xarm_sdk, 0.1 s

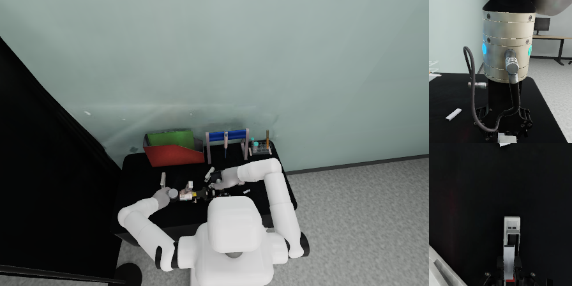R 388 -18 51, 1 -14 -99, -100 -7 0, 12. L 378 49 89, 7 -98 -18, -100 -7 0, 32. Camera -119 52 1247, 62 -3 -79, -7 -100 -2
right.set_servo_cartesian([388.4, -18.2, 50.8, -179.8, -8.0, -85.9])
right.set_gripper_position(148)
left.set_servo_cartesian([378.4, 49.0, 89.2, 179.6, -79.7, -85.4])
left.set_gripper_position(387)

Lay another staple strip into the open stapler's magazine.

right.set_servo_cartesian([385.6, -17.1, 49.9, -180.2, -7.8, -86.1])
right.set_gripper_position(92)
left.set_servo_cartesian([378.6, 49.0, 89.5, 179.4, -79.7, -85.2])
left.set_gripper_position(390)
